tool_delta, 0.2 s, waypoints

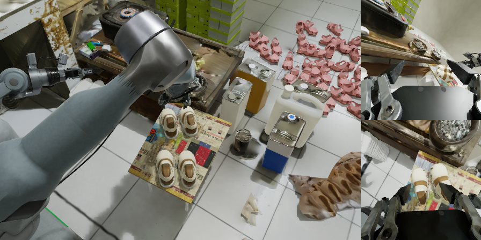R -26 812 714, -7 94 34, 100 6 3, 74. L -339 737 854, 85 23 48, 52 -55 -66, 101. Camera 927, 0 78 63, 100 0 0

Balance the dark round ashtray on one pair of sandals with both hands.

R507511499501505509501 L482508531495500488500
